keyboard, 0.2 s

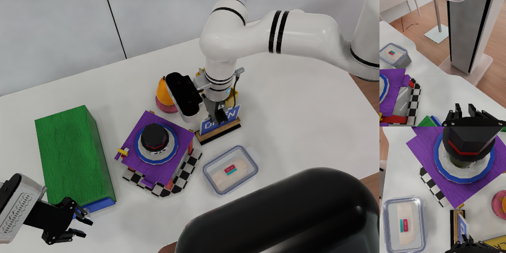R 58 665 326, 1 100 1, -45 0 89, 4. L -221 632 61, 55 82 -16, -43 11 -89, 21. Camera 767, 0 91 41, 100 0 0

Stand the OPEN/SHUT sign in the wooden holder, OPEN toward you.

R> f5 x4
